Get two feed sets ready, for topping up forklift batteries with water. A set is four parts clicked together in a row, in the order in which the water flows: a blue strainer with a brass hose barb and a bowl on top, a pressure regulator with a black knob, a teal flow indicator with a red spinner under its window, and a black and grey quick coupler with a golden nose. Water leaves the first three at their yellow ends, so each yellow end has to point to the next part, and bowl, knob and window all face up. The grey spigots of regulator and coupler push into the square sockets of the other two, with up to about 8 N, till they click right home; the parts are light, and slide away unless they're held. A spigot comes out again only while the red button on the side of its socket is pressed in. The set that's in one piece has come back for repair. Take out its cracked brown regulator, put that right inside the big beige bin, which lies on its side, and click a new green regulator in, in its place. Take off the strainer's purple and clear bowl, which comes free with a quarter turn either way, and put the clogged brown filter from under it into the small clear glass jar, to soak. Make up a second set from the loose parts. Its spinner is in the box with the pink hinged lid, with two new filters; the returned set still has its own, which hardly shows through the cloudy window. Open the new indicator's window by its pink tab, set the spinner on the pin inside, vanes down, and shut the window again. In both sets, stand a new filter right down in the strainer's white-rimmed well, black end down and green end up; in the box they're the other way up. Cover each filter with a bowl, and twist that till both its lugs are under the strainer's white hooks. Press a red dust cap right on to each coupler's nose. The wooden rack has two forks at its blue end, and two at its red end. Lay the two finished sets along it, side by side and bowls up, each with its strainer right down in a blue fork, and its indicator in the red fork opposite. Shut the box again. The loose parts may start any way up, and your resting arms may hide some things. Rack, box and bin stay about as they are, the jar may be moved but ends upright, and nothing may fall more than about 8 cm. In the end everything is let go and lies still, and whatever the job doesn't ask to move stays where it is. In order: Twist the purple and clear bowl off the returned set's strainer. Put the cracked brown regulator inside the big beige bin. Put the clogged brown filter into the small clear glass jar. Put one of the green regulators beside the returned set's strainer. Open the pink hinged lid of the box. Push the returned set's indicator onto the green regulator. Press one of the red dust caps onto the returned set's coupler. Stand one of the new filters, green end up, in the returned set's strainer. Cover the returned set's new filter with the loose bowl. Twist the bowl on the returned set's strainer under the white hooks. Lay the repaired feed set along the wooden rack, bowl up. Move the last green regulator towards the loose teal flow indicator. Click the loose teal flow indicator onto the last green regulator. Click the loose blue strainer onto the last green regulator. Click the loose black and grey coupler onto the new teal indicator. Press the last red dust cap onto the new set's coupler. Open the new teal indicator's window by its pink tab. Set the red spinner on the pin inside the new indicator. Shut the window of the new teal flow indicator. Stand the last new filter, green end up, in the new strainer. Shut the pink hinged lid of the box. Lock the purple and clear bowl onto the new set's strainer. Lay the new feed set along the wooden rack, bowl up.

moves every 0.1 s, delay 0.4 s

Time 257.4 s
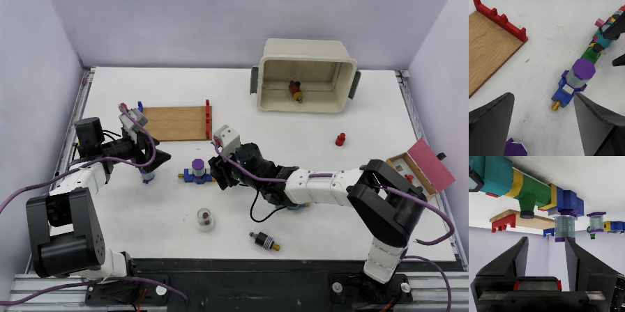C558 R497719374435545561431499428051 L462703382577530556562481424061

R496504503503499502500 L515511487471496518500
R497501503503499501500 L514517486470496520500
R498502503 L512518485471496522500
R499505502 L511517484474497523500
R500506501 L509515484476498524500
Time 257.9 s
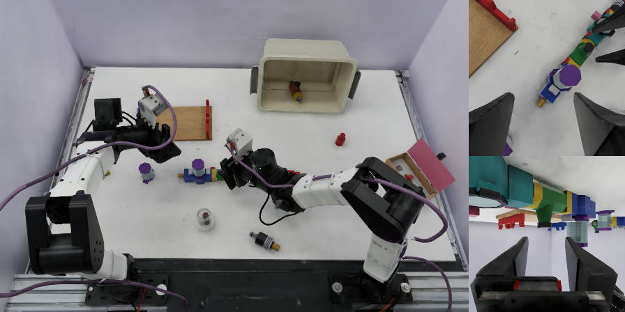C558 R500721376431535564432499427051 L469700383570552549567476429061

R500506501 L508514484478499525500
R501504500 L507515485479500527500
L506515484480501528500
L504515484482502528500
L502515484484502529500
